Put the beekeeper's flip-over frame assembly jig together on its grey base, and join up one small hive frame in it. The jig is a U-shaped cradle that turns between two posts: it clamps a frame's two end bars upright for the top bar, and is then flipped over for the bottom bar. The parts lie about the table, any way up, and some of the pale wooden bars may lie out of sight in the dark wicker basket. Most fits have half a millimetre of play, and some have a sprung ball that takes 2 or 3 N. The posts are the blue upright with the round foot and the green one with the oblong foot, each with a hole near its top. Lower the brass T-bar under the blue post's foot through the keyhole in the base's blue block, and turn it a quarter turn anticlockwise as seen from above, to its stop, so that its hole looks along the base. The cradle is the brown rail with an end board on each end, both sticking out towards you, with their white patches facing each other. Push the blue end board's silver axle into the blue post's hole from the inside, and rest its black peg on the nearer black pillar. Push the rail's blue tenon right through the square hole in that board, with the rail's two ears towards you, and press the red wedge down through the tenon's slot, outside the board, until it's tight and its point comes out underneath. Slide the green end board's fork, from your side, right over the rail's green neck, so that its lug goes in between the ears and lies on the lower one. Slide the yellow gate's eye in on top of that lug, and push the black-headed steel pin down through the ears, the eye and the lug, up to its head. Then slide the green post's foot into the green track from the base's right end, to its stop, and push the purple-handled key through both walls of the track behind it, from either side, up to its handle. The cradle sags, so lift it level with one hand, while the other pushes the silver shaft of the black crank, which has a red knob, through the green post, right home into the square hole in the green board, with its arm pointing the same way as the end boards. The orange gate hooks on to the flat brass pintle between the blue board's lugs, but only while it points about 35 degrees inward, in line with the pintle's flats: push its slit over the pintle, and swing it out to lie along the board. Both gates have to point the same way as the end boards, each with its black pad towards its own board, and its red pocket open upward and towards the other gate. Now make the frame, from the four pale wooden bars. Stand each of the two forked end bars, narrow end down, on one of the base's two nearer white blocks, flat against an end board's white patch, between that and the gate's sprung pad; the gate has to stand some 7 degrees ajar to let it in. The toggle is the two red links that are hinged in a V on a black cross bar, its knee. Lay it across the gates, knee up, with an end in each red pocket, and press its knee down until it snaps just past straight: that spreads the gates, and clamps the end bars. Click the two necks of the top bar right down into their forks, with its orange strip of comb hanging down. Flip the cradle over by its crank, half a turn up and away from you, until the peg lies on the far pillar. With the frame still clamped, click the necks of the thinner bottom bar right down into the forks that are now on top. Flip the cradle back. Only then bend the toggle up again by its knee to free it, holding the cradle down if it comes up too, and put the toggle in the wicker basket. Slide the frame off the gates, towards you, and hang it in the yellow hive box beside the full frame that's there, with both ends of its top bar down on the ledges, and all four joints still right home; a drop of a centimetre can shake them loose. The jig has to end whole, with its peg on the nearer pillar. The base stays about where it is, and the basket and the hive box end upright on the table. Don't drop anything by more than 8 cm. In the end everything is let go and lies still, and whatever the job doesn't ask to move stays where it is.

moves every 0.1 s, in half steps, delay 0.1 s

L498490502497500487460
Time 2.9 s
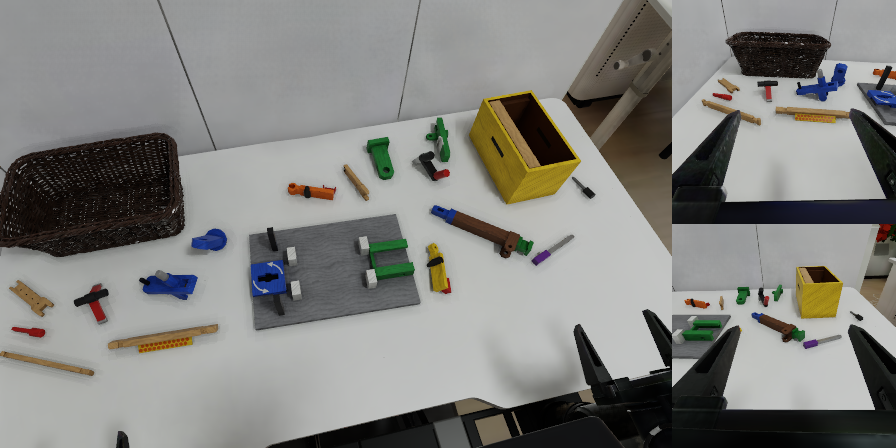C560 R588627292482495598598502518092 L425636259478502598597495522092

L495478503491500476460
L495460515484500462460
L492448525478498450470
L491444543473492445482
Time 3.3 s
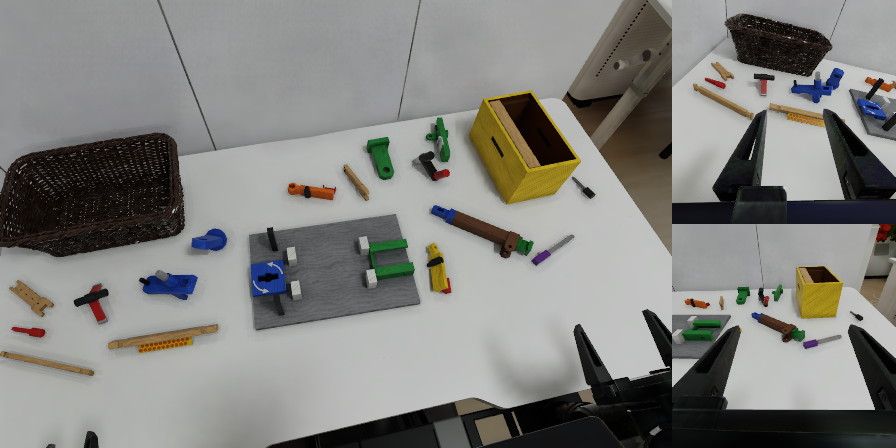C560 R588627292482495598598502518092 L423631260477514596593473526041

L500444557473494447494
L500452576470486450500
L492458584472474453500
L513472601472478459500
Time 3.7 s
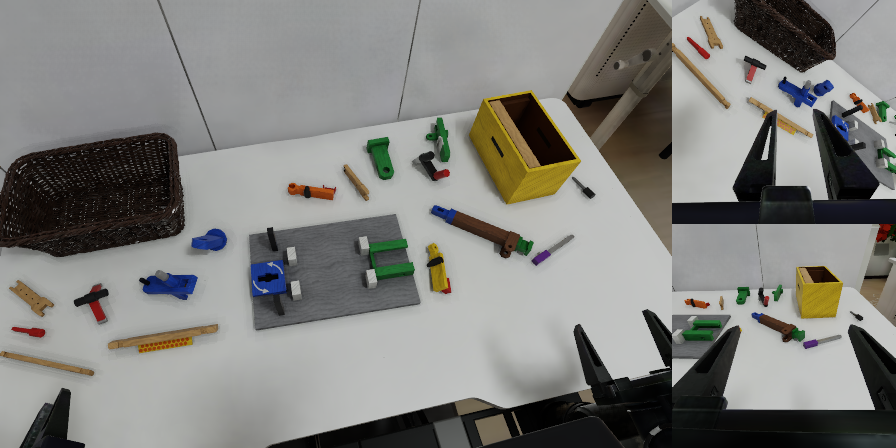C560 R588627292482495598598502518092 L421622271478540589572445542029

L529482611473480463500
L540500615473476472500
L546510619477472476500
L560526616479476483500
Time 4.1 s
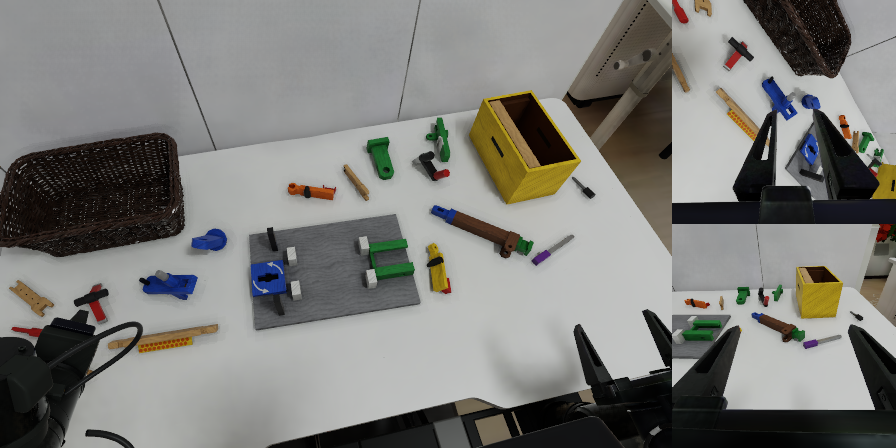C560 R588627292482495598598502518092 L426619292474560576544437564029

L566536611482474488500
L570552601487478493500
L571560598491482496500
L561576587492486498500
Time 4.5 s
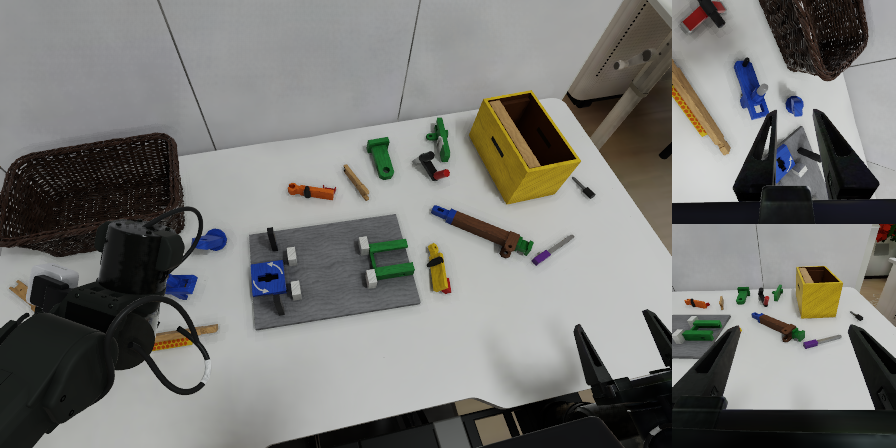C560 R588627292482495598598502518092 L437627313467569564523440577029

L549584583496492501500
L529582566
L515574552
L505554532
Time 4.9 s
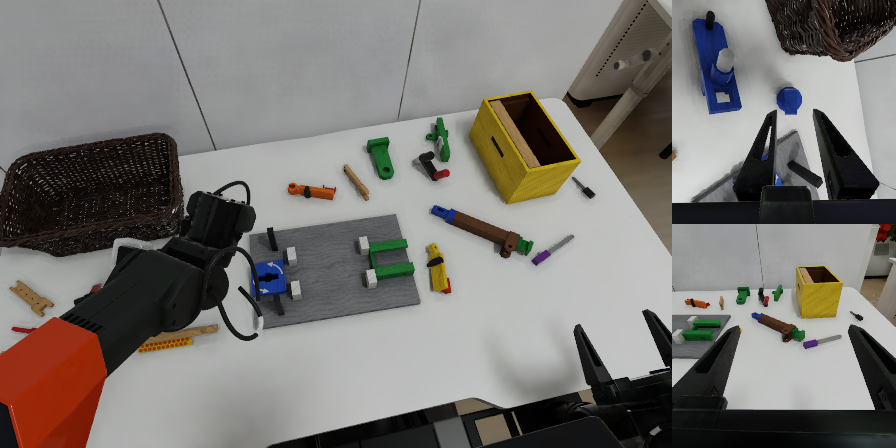C560 R588627292482495598598502518092 L445643327464571560517441579029

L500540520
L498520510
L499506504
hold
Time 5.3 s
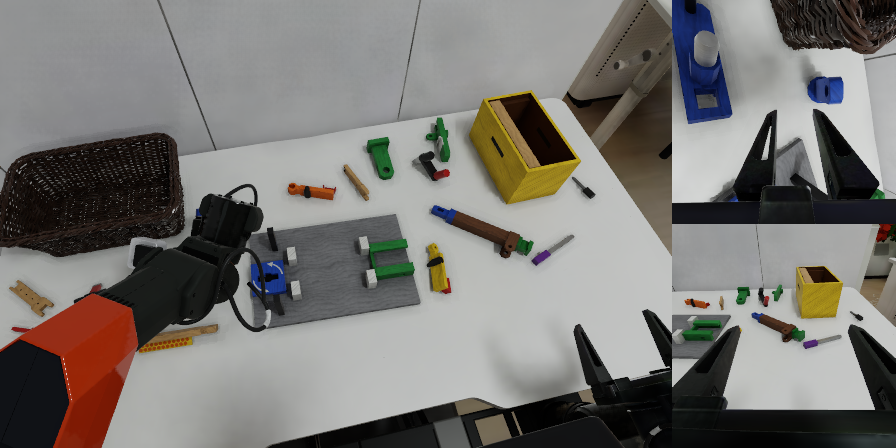C560 R588627292482495598598502518092 L445649331463571560518442579029

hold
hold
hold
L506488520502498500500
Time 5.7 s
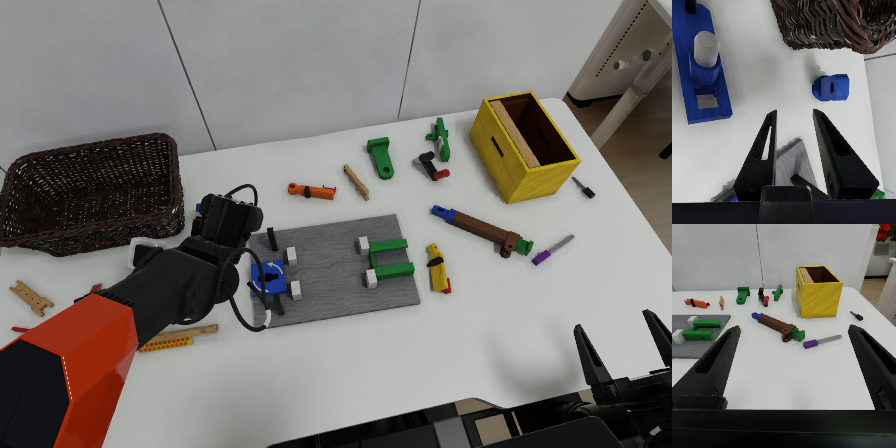C560 R588627292482495598598502518092 L445649331463571560518442579029

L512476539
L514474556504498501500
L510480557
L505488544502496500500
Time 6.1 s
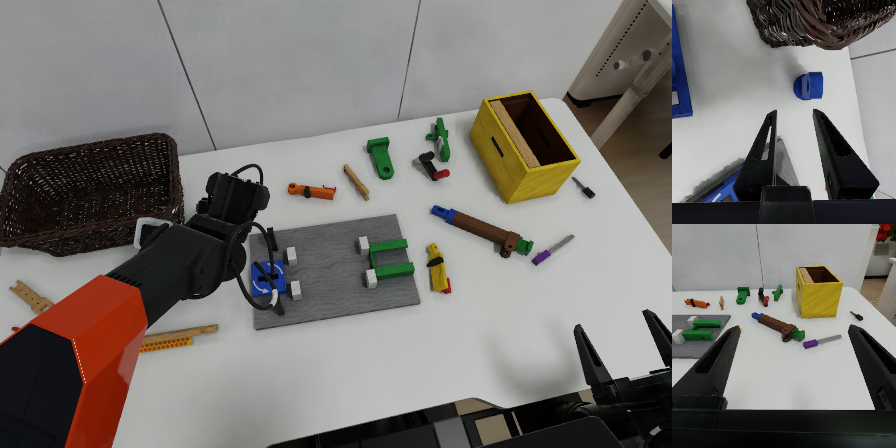C560 R588627292482495598598502518092 L447645338463570561517441579029

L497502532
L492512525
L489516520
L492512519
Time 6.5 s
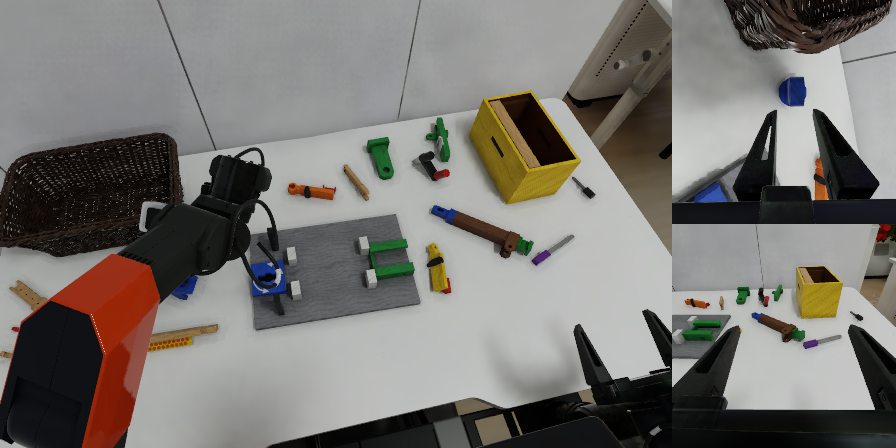C560 R588627292482495598598502518092 L447646344461570560516441579029

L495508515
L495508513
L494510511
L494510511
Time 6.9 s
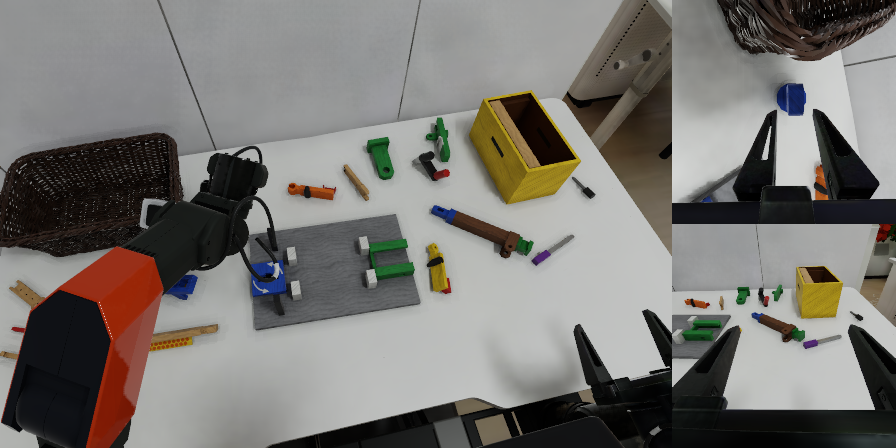C560 R588627292482495598598502518092 L445648347461570560516441579029

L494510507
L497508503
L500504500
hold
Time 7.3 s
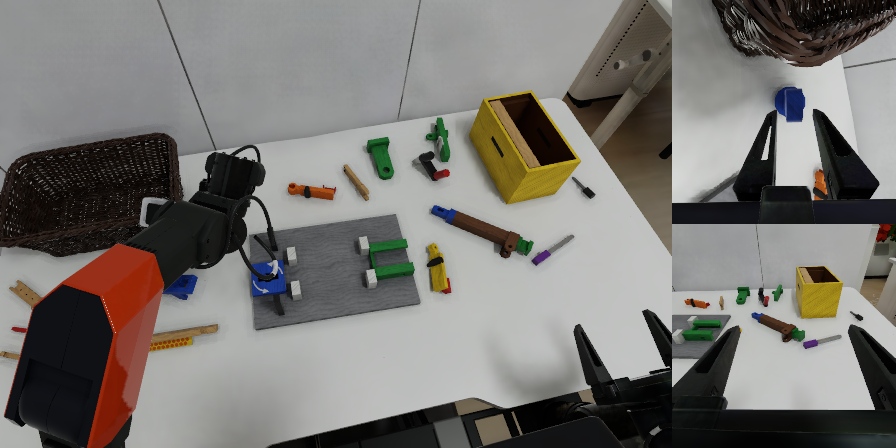C560 R588627292482495598598502518092 L445649348461569561516440578029

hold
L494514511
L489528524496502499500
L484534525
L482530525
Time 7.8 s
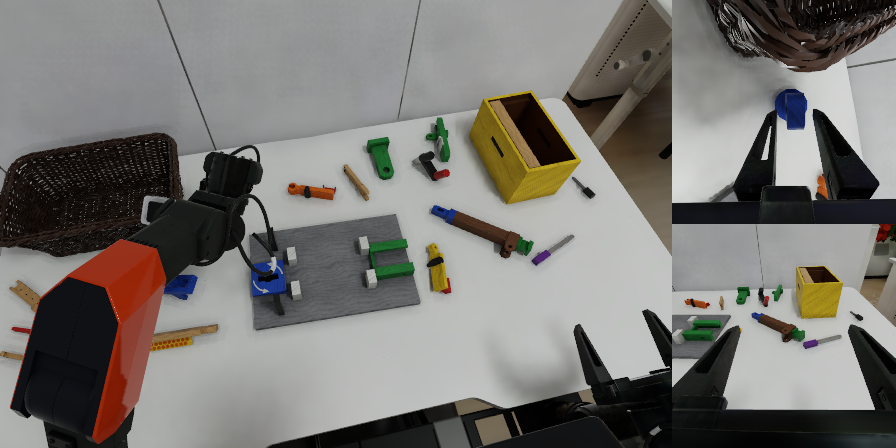C560 R588627292482495598598502518092 L443653351462571560517441579029

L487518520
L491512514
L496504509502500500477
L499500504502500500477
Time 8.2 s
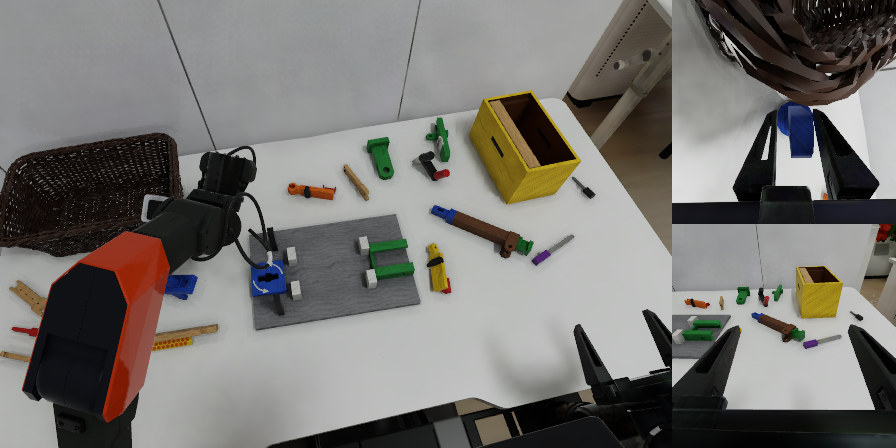C560 R588627292482495598598502518092 L441657354462571560516442580024

L500498502500500500489
L500500500500500500494
L500498500500498500494
L500498500500498500493
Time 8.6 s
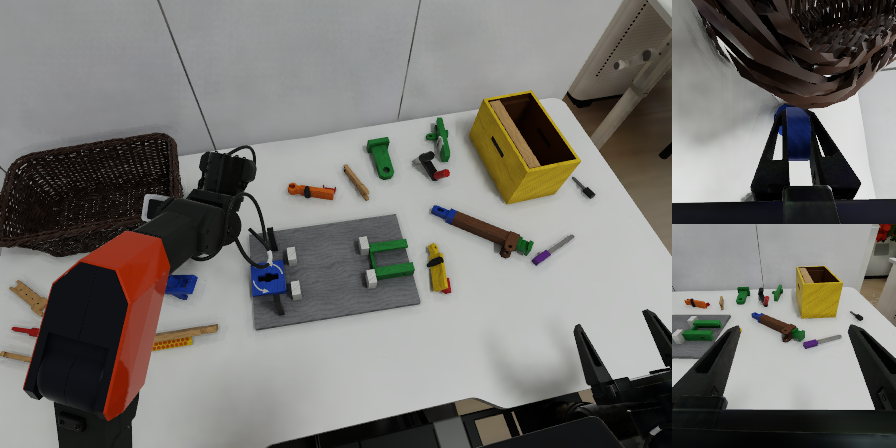C560 R588627292482495598598502518092 L441657354462571560516442579014

L500486500
L500474500
L502464502
L501460504
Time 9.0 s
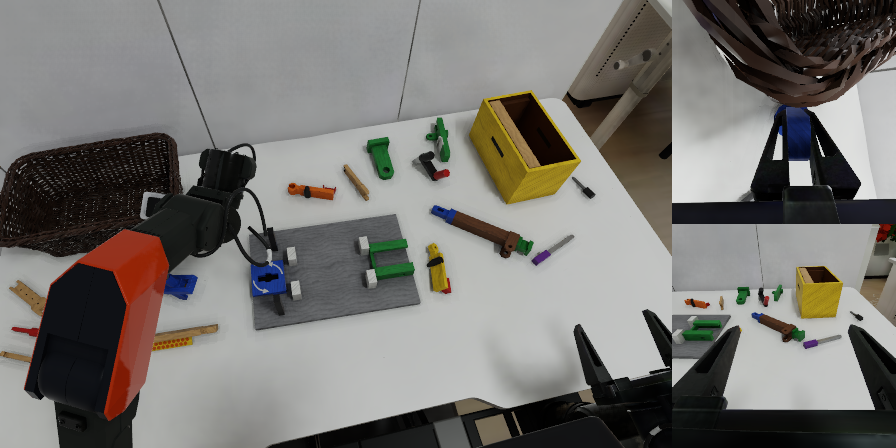C560 R588627292482495598598502518092 L441655354462571559517443580014

L502470502
L500482502
L500490500
L500492500
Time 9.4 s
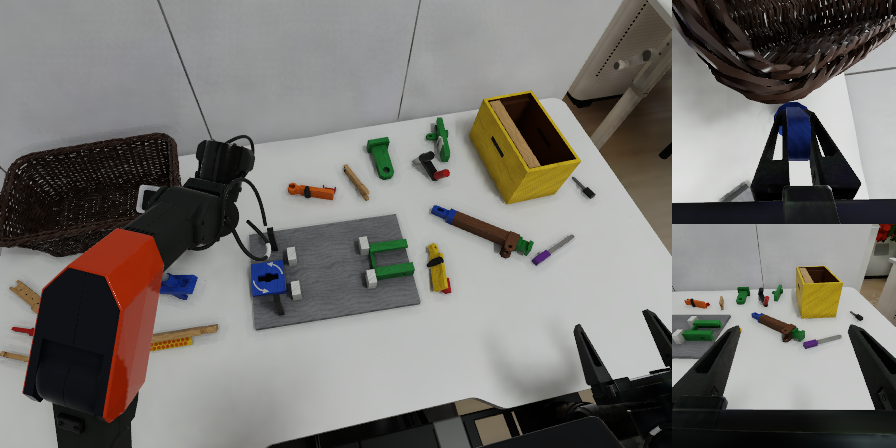C560 R588627292482495598598502518092 L441651354462571559517442580014

L500492500
L500494500
L500494500
L500494500
hold
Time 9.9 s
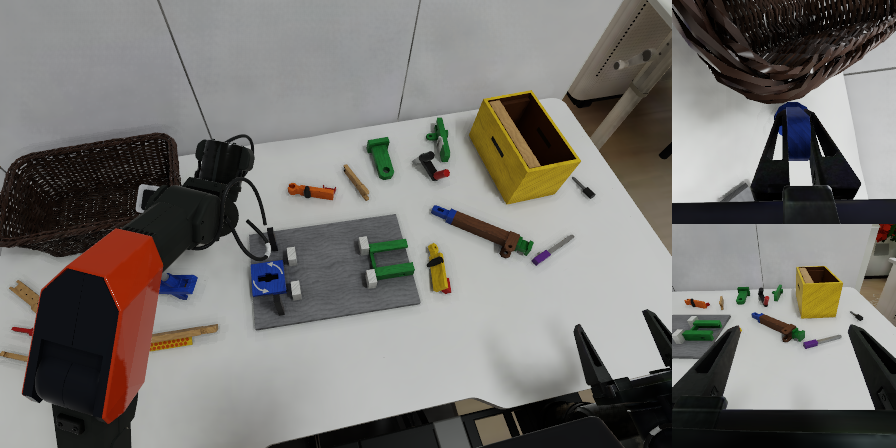C560 R588627292482495598598502518092 L441651354462571559516442580014

hold
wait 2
L507482497495518505490
L515466497492534508490
L520442494494546511490
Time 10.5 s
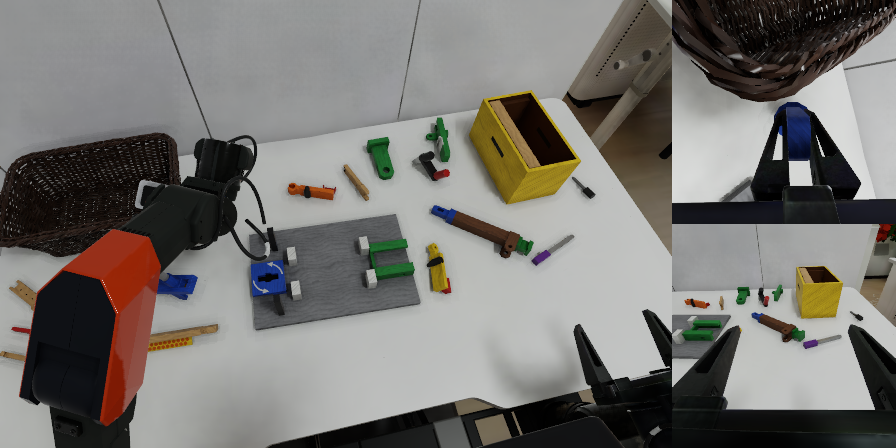C560 R588627292482495598598502518092 L442649354465572560525445580014

L522432493493554515490
L523428489496558518490
L525426487500558518490
L524430483502558521490
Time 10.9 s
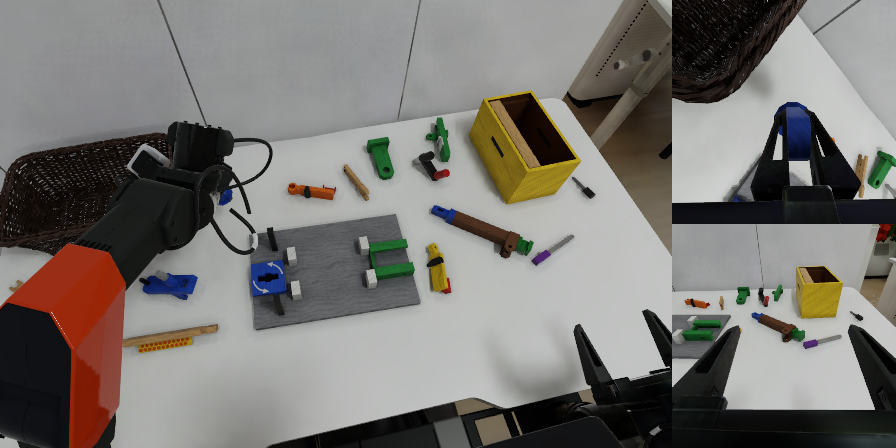C560 R588627292482495598598502518092 L448637352483572567561455565014

L525434481504558521490
L523446478503556523490
L523454478503556525490
L524468477500556527490
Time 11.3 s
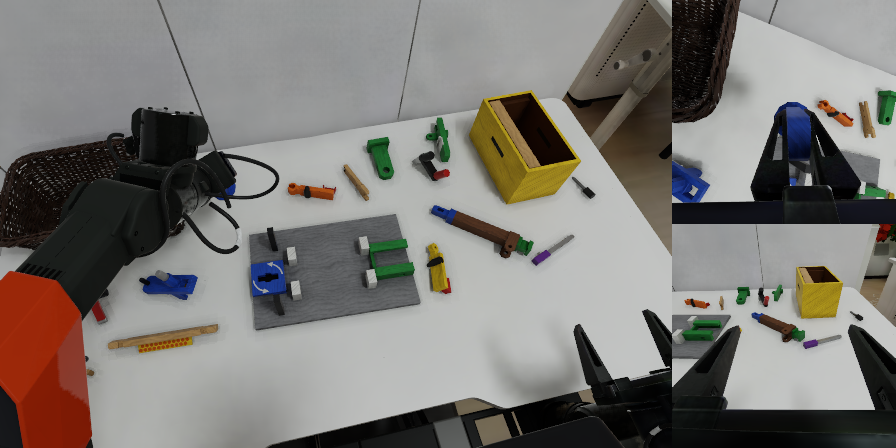C560 R588627292482495598598502518092 L453625348501570571590468531014

L523478478498556526490
L524492477496556526490
L525500479496556526490
L526512477494556525490
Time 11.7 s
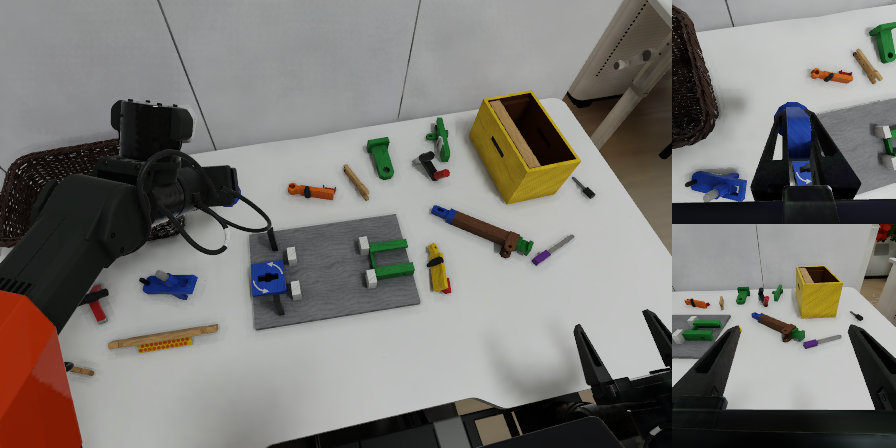C560 R588627292482495598598502518092 L459621343516573567599488490014

L526522477493556523490
L524538475489558522490
L524546475487558520490
L524552473486558517490
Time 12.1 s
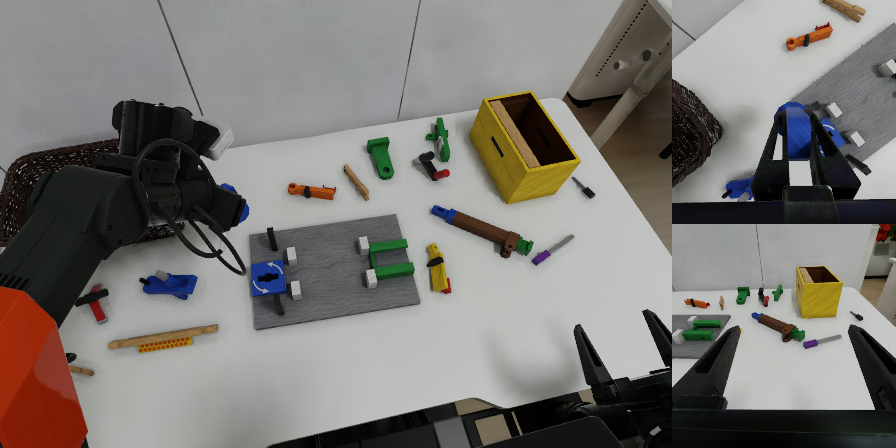C560 R588627292482495598598502518092 L464625337529579554586503449014

L525556471484558515490
L523556468485558511490
L524552466486558507490
L522546466487556501490
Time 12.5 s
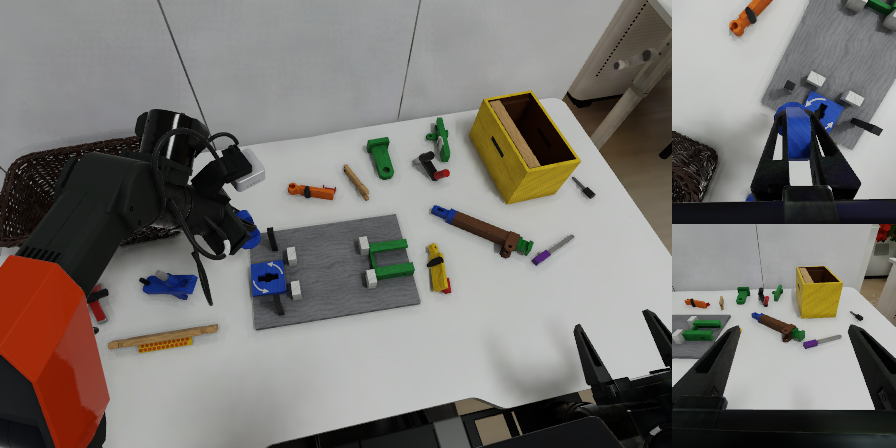C560 R588627292482495598598502518092 L469634330539586532555505417014

L520542465490554498490
L517542471491546496490
L514544474493538494490
L507540487495520497490
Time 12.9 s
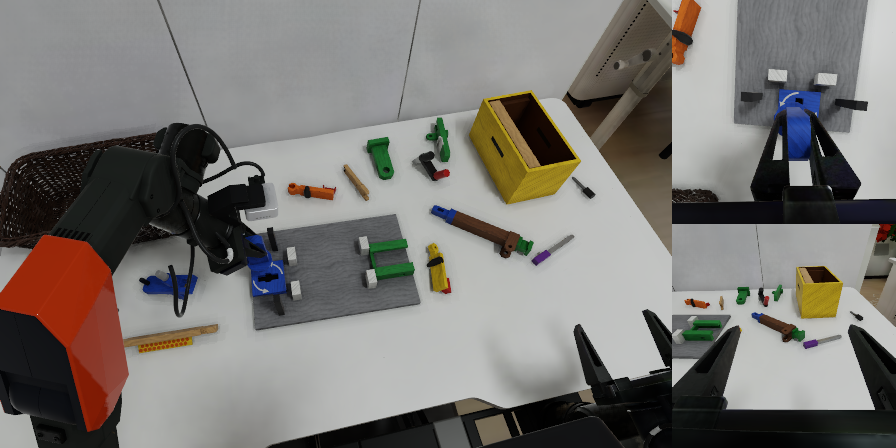C560 R588627292482495598598502518092 L474641324549587511520501402014

L499534494494504499490
L500520498
L500512498
L500506500
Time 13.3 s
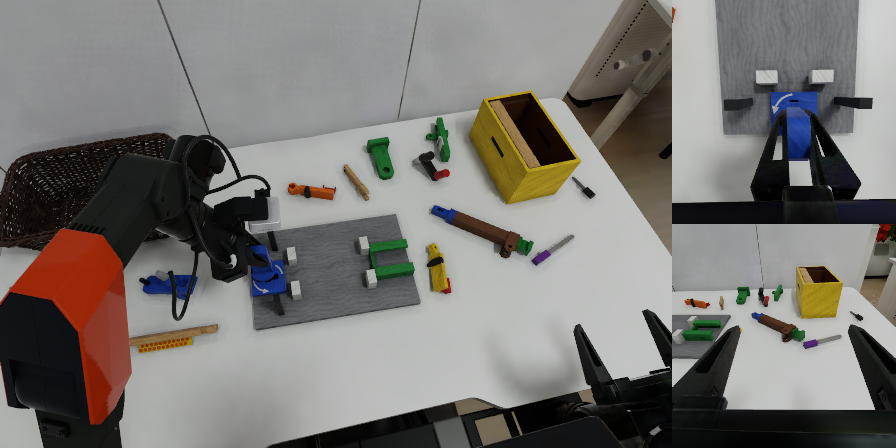C560 R588627292482495598598502518092 L474646322550587507515499401014

hold
hold
hold
hold
L502506498500500502490
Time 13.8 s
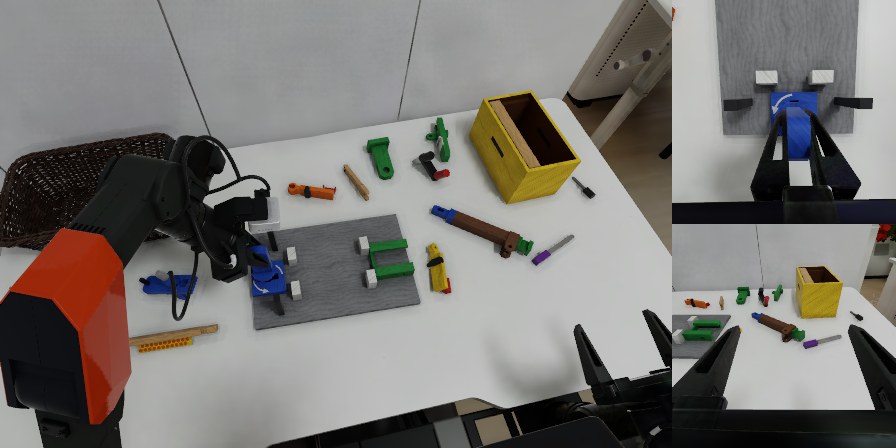C560 R588627292482495598598502518092 L474646322550586507515499401014

L507510495
L507510495502500502490
L508506493
L508504493501502504490
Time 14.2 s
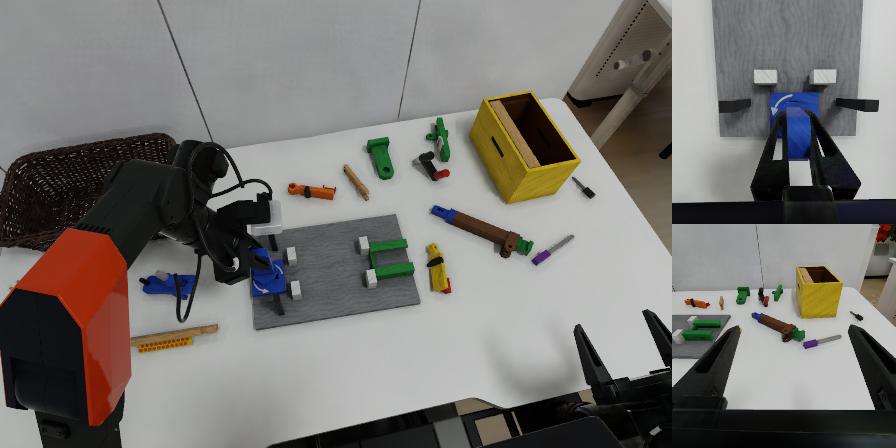C560 R588627292482495598598502518092 L474649322549587507516499401014

L507502495
L507500497
hold
hold
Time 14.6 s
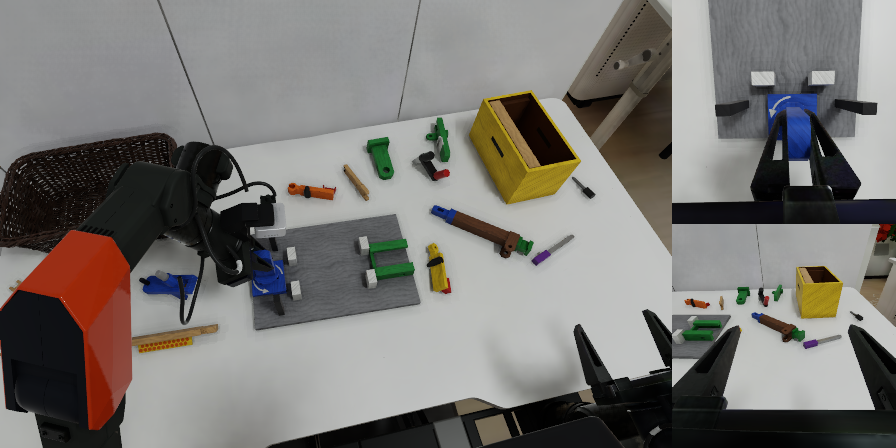C560 R588627292482495598598502518092 L475649322548587507515500401014

hold
L502502498
L502506498
L500510498
L500510498
L500512498
L500512500
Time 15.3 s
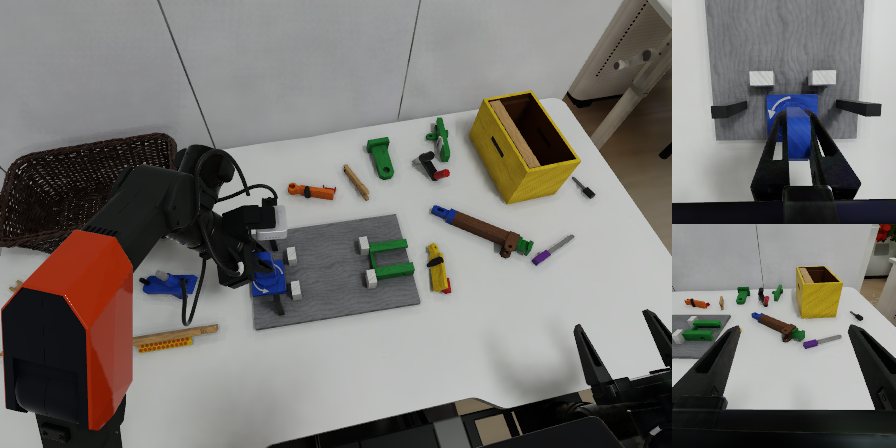C560 R588627292482495598598502518092 L475651322548588507515499401014

L500508500
L500506498
L500508500
L500506500
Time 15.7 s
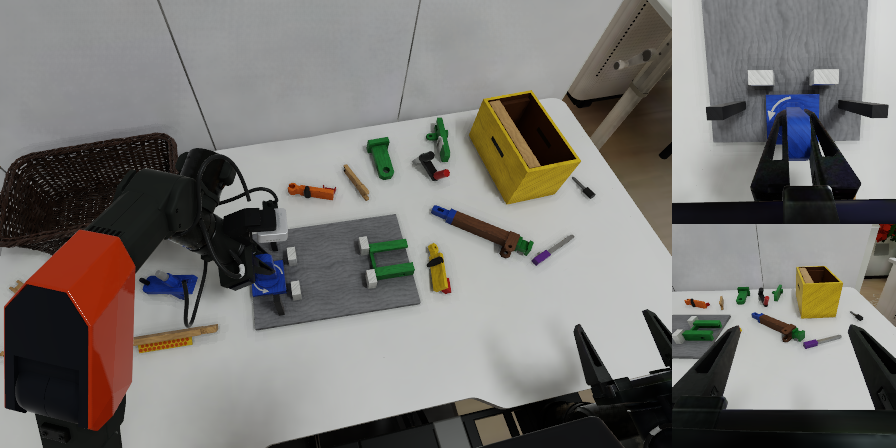C560 R588627292482495598598502518092 L475652322548588507515499401014

L500508498
L500506500
L500506500
L500506500
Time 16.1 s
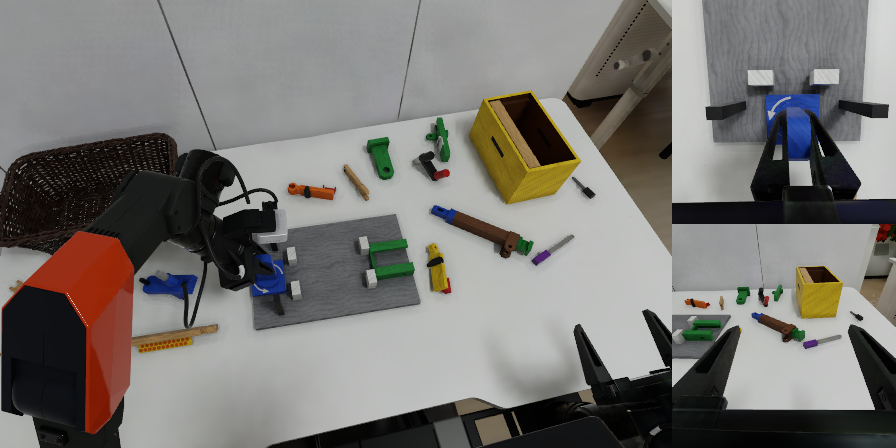C560 R588627292482495598598502518092 L475652322548587507515500401014

L500506500
L500506500
L500506500
L500504500
L500504500
L500504500
L500504500
L500504500
L500502502500484500490
L500500502500470500490
L500500502502466500490
L499500504502466500490
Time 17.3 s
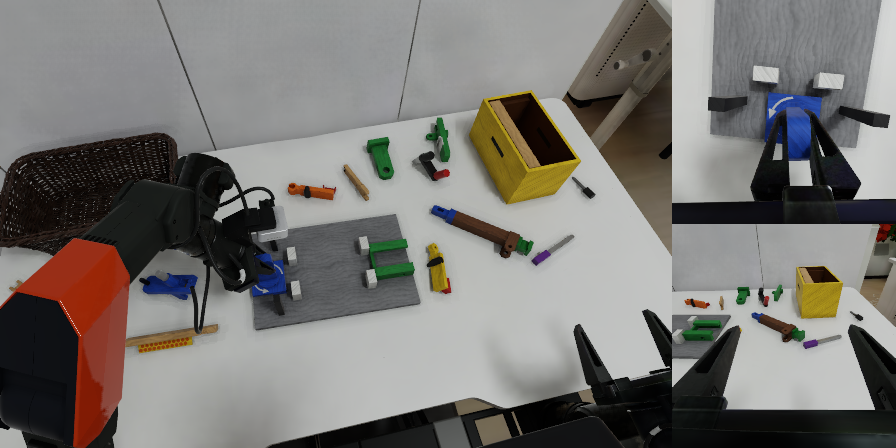C560 R588627292482495598598502518092 L475652322547587514529499404014

L499500504502466500490
L497500503502466500490
L497500503502466500490
L497500503502466500490
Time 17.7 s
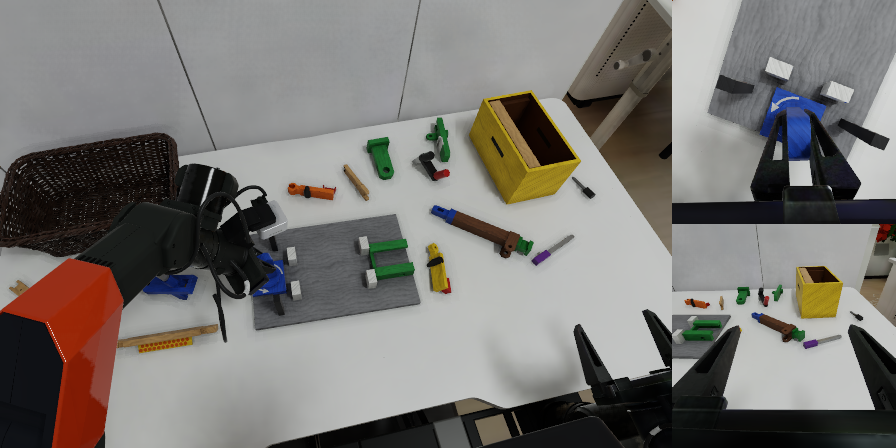C560 R588627292482495598598502518092 L475652323542587525553499415014

L497500503502466500490
L497500503502466500490
L497500503502466502490
L495500503502466502490
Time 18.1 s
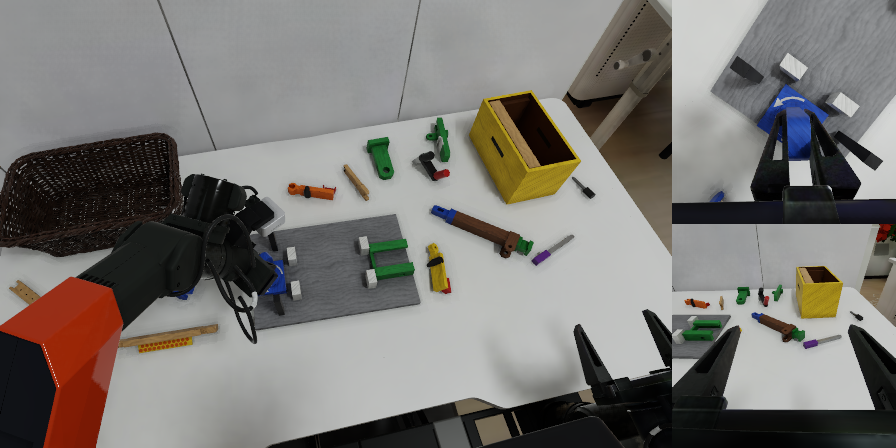C560 R588627292482495598598502518092 L474652324534587535573499431014

L495500503500466500490
L495498503500466500490
L495498503502464500490
L495498503502464500490
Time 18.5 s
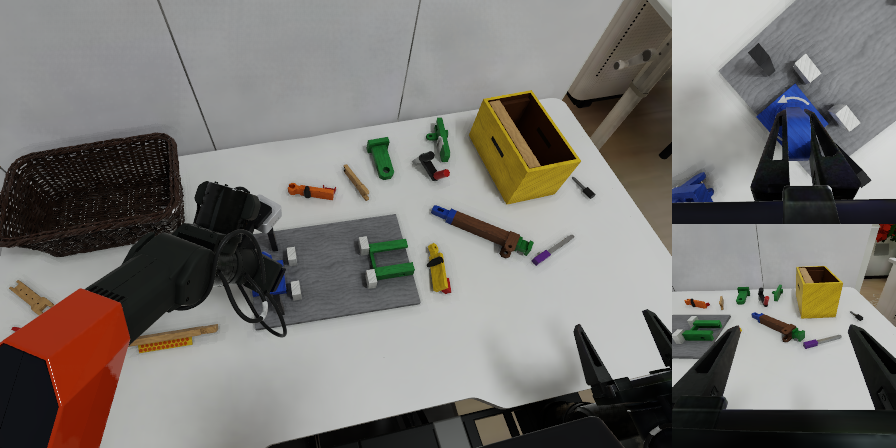C560 R588627292482495598598502518092 L473652324524587543588499452014

L495500503500466500490
L495500503500466500490
L495500503500466502490
L496500501500466502490
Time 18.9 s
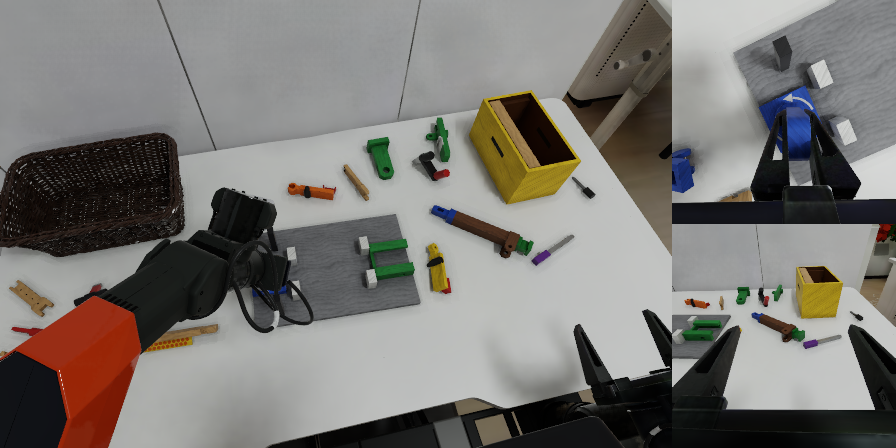C560 R588627292482495598598502518092 L473652324512587548597499476014

L496500501500466500490
L494500501500464500490
L494500501500464502490
L496500501500466502490
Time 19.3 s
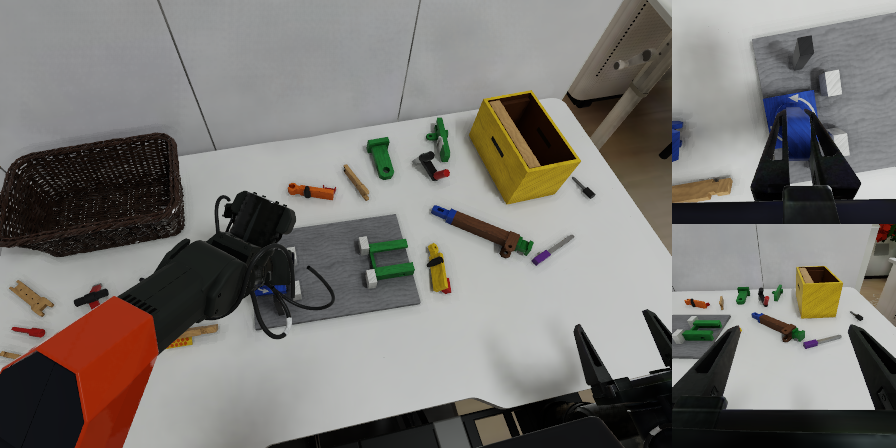C560 R588627292482495598598502518092 L472652324500587550600499502014

L496500501498476502490
L496500501498486500490
L498500502500498500490
L498500502500502500490
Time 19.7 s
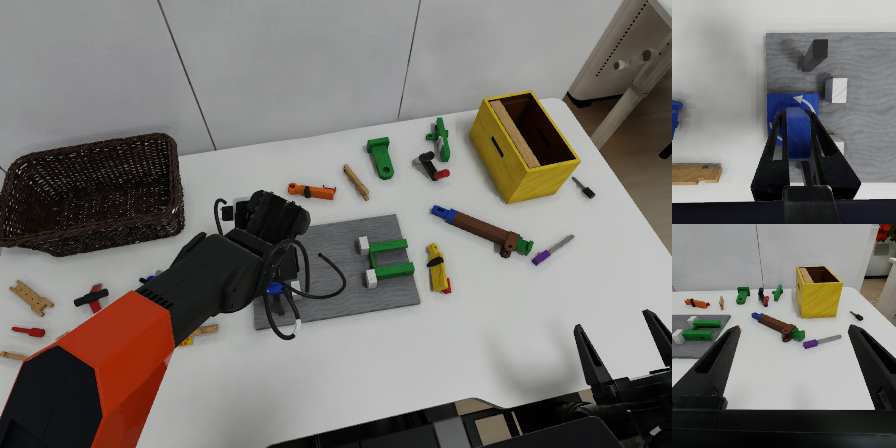C560 R588627292482495598598502518092 L471652324493587549599500516014

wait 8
L498500500
L500500500
L500500500500500500514
L500500500500500500511
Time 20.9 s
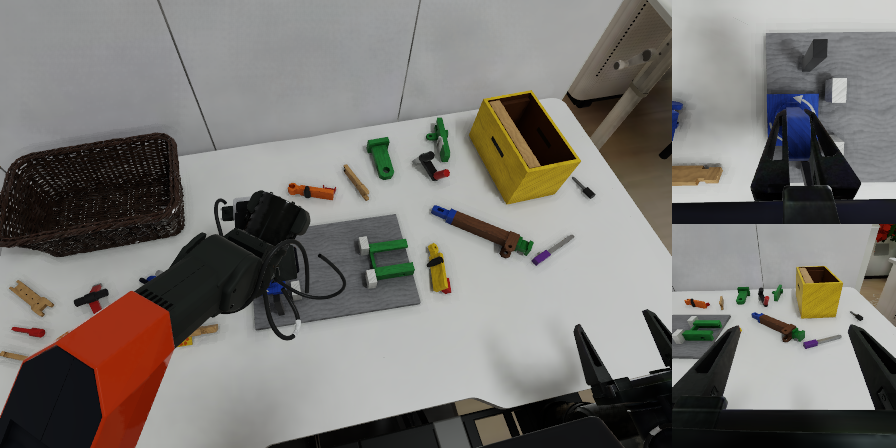C560 R588627292482495598598502518092 L471652325493587549599500515015

L498500500500500500508
L500494500
L500492500
L500492500
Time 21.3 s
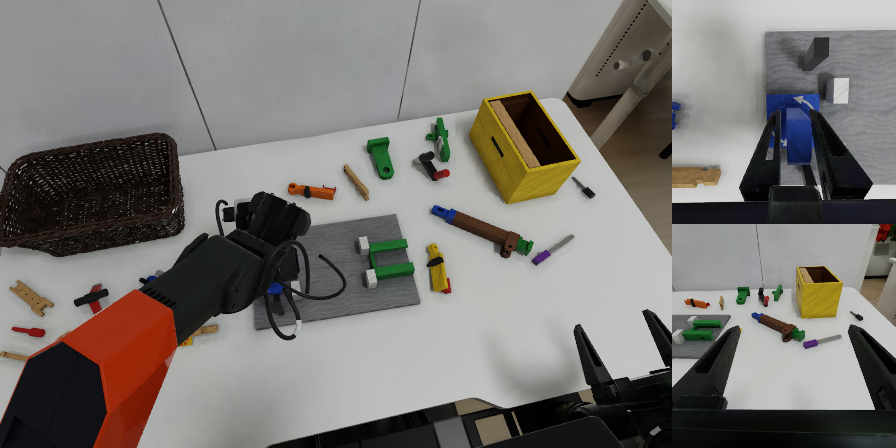C560 R588627292482495598598502518092 L471653325492587548599500515024

L502478492
L503464484
L507448479
L508442475
L494432470504490493500
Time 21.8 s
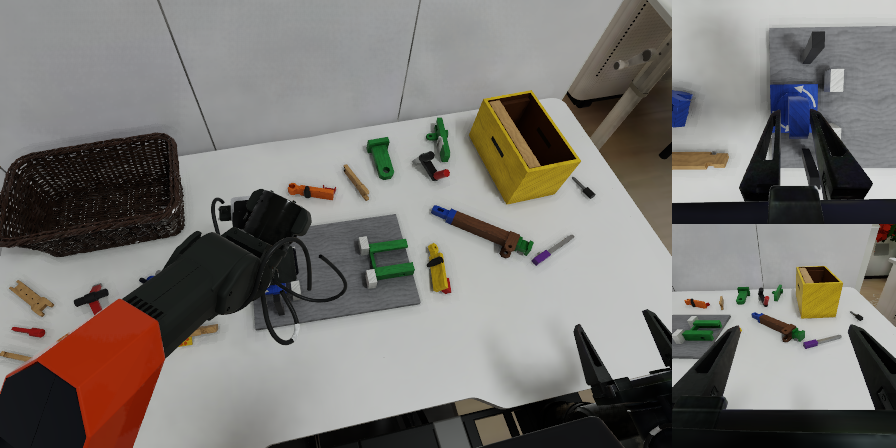C560 R588627292482495598598502518092 L471647321492588548599501515024

L479422467505480487500
L451412463509464479521
L431412460510452474521
L422430464506446473511
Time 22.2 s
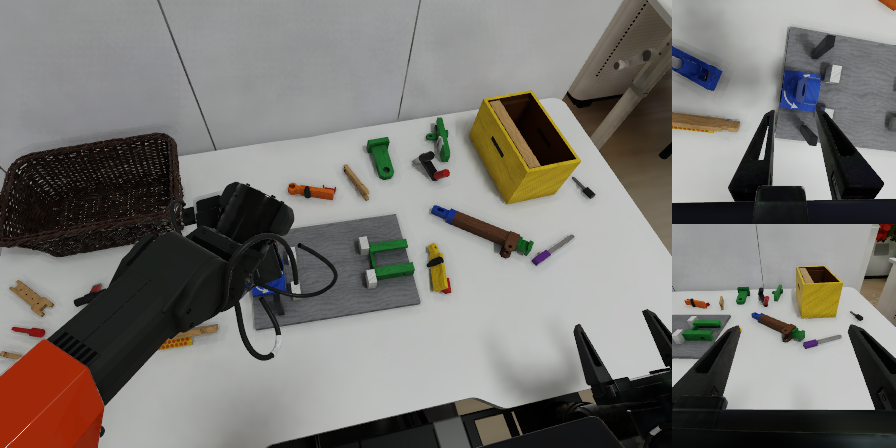C560 R588627292482495598598502518092 L465633314492587549593490534038

L425448469502444472500
L435490488493444476500
L441522506486444480500
L450564524477446485500
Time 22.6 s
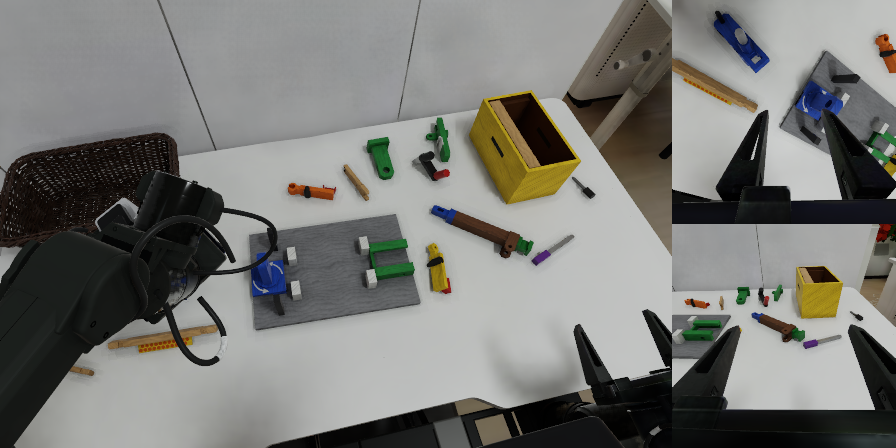C560 R588627292482495598598502518092 L452626309489589544569475568044

L453592535470448487500
L457606536467452491500
L458606534467456491500
L464588523473464492500
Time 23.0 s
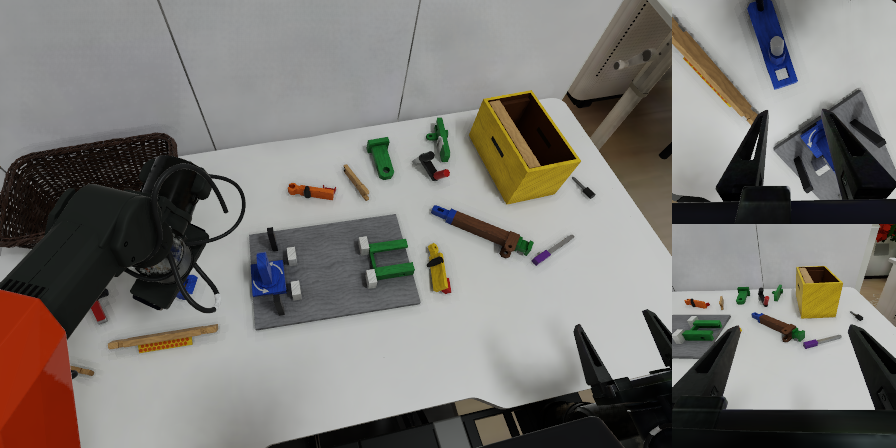C560 R588627292482495598598502518092 L443643315485596522538485591044

L467574517479470495500
L479550510486478497500
L484536507490484498500
L493518503495492497500
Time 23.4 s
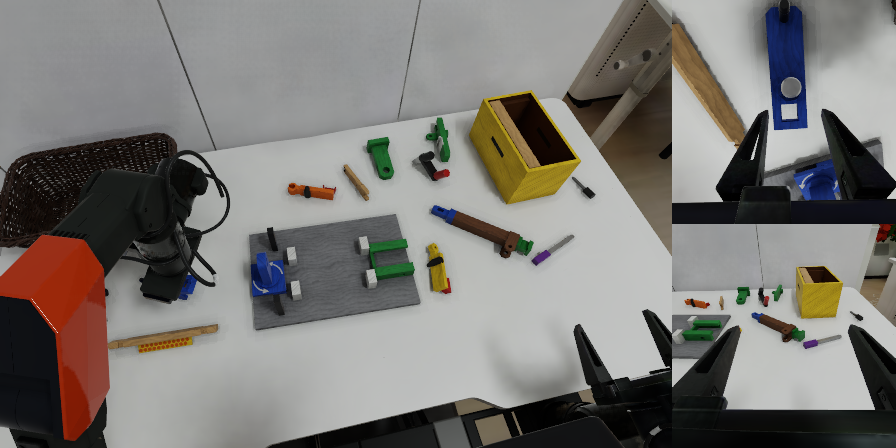C560 R588627292482495598598502518092 L438656318485599507519496598044

L496506501
hold
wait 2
L497514495
L496528491497498497500
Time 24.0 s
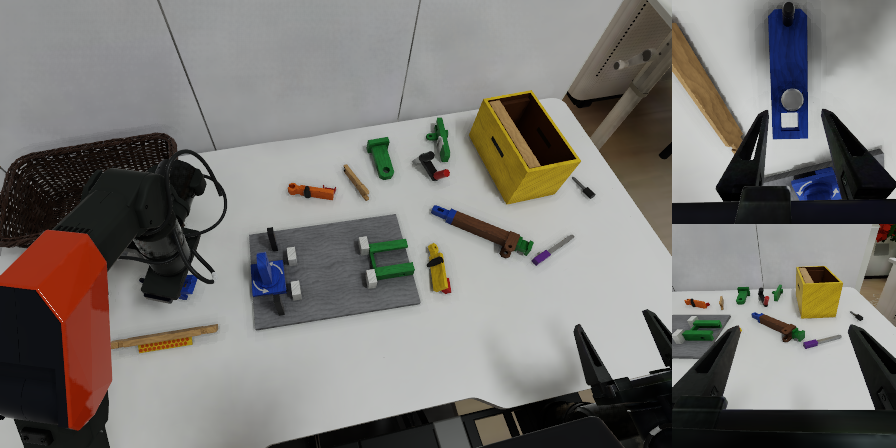C560 R588627292482495598598502518092 L437658318486599505517498599044

L494536489
L493536496
L497530497
L497524497
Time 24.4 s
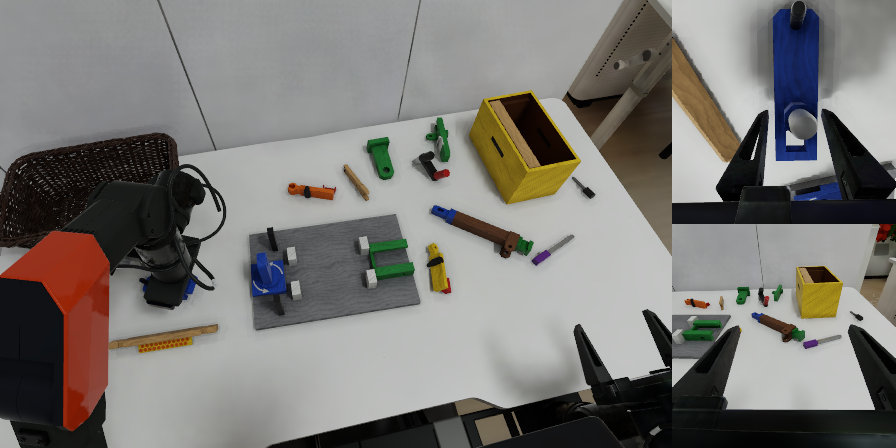C560 R588627292482495598598502518092 L436663317487599504516498599044

L498514498500502500474
L498508498500500500474
L498504498498500500486
L498502498498500500490
